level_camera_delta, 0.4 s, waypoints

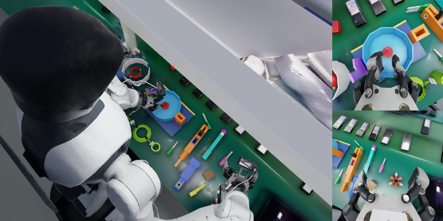R 311 966 106, 34 60 72, 90 0 -43, 120. L -28 1049 430, 69 70 17, 24 0 -97, 24. Camera 1131, 0 94 35, 100 0 0

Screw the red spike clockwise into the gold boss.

L504488500492499530512
